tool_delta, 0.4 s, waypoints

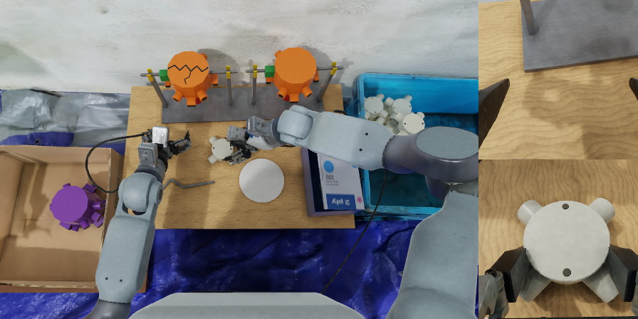R -63 1005 328, -66 75 3, 6 1 100, 62. L -225 979 389, 9 60 79, 99 0 -11, 101. Camera 1184, -2 96 28, 100 2 0

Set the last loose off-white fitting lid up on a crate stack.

R544492430498500503459
